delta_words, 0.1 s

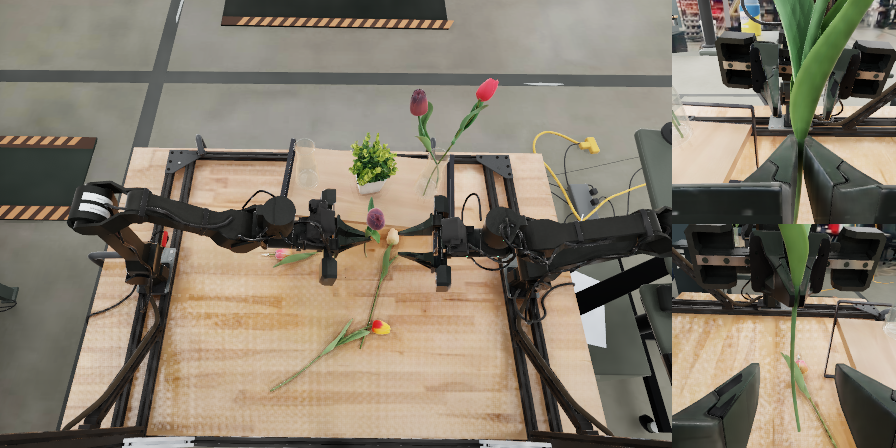R 146 774 316, -98 21 7, 6 -6 100, 39. L 65 760 321, 99 15 1, 1 1 -100, 3. Camera 1014, 1 91 42, 100 -1 0

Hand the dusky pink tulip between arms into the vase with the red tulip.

R right 0 close 1 L right 0 close 3
